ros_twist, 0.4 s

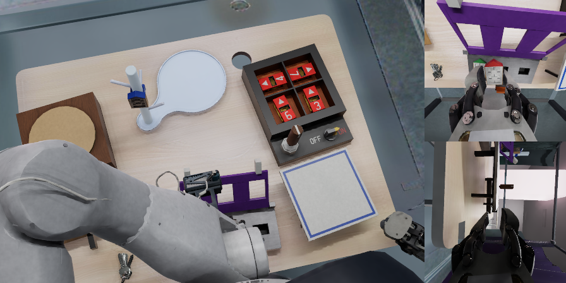R 202 -349 63, 73 68 -7, 5 5 100, 24. L 266 0 94, 36 0 -93, 3 -100 1, 36. Camera 128 39 1029, 32 -7 -95, -21 -98 0

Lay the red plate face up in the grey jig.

right_twist: {linear: {x: 0.000, y: 0.000, z: 0.000}, angular: {x: 0.00, y: 0.00, z: 0.00}}
right_gripper: {position: 0.024}
left_twist: {linear: {x: -0.035, y: -0.118, z: -0.029}, angular: {x: 0.01, y: -0.06, z: -0.15}}
left_gripper: {position: 0.000}
